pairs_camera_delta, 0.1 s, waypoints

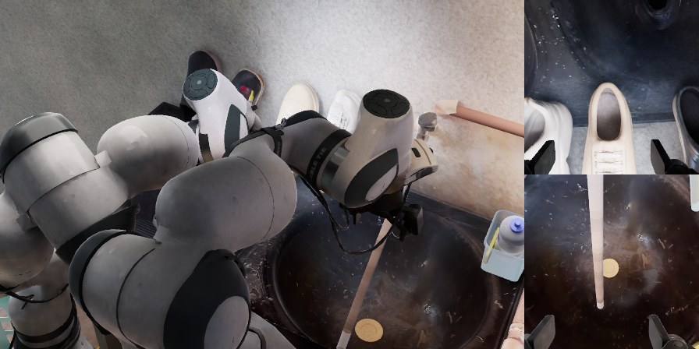R 222 105 1233, 12 60 79, 87 32 -37, 89. L 3 -62 1491, 33 29 90, -82 -39 42, 89. Camera 1085, 0 -76 -65

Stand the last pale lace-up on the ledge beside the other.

R: position x=+1 y=+0 z=+0 rotation rx=+0.1 ry=+0.0 rz=-0.3 | L: position x=-1 y=-2 z=-9 rotation rx=+0.7 ry=-0.4 rz=-1.4
